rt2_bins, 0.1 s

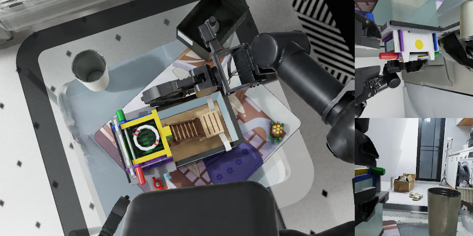R 400 -4 172, 4 99 -12, 5 -13 -99, 35. L 193 115 182, 67 -74 -5, -3 -9 100, 29. Camera 130 16 1174, 20 -7 -98, -33 -94 0

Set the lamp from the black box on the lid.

0 131 123 127 119 123 125 130 128 131 131 137 125 122 166
